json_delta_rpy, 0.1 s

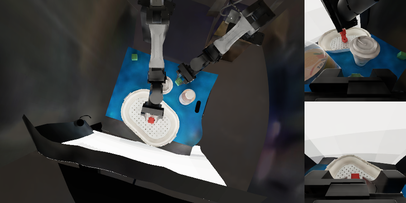R 598 -65 93, 85 15 -50, 17 -99 0, 51. L 372 3 49, 69 -47 -54, -56 -83 0, 25. Camera 660 -36 1505, -10 -4 -99, -34 94 0

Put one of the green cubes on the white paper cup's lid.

{"right": {"position": {"x": -8.4, "y": -7.6, "z": 6.0}, "rotation": {"roll": -0.2, "pitch": 0.2, "yaw": 0.4}}, "left": {"position": {"x": -1.3, "y": -0.8, "z": 6.8}, "rotation": {"roll": 0.2, "pitch": -0.2, "yaw": 0.1}, "grip": 0.07}}
